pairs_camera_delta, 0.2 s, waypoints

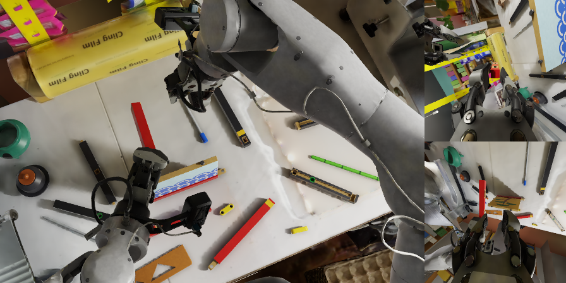R -54 -79 817, -40 31 86, 88 -14 46, 31. L -109 32 834, 18 -71 68, -20 65 73, 19. Camera 1063, 0 -30 -95

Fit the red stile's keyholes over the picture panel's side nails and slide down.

R: position x=+0 y=+0 z=+0 grip=+1 | L: position x=-11 y=+4 z=-5 rotation rx=-3.6 ry=+1.8 rz=-2.2 grip=-15
